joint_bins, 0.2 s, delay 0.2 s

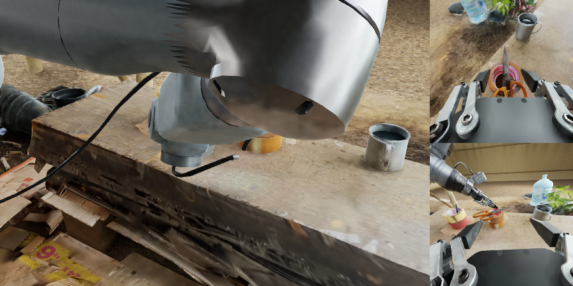R joints 3 1 -79 129 71 19 36, 482 -288 192, 95 13 -30, 14 -99 0, 100. L joints -24 -85 77 -61 -96 28 -1, 662 -212 130, 42 -58 -70, -81 -59 0, 69. Camera -258 -671 561, 74 47 -48, 54 -84 0

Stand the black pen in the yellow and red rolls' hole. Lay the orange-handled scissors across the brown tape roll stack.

128 128 128 128 128 128 128 255 122 136 126 115 124 133 124 254
